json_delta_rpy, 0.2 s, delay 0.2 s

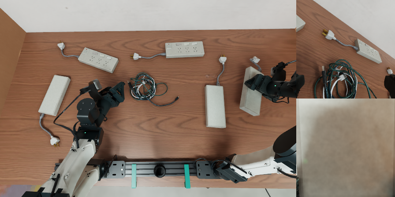R 346 -426 119, 44 18 -88, -34 -87 -35, 86. L 335 191 168, 90 -32 -30, -5 -76 65, 92. Camera 75 31 788, 32 3 -95, 0 -100 -3

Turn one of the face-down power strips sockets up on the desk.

{"right": {"position": {"x": 11.9, "y": 55.6, "z": 8.1}, "rotation": {"roll": 10.6, "pitch": -1.3, "yaw": 2.9}, "grip": 0.80}, "left": {"position": {"x": 16.2, "y": -11.4, "z": 0.1}, "rotation": {"roll": -6.7, "pitch": 2.7, "yaw": -3.7}}}
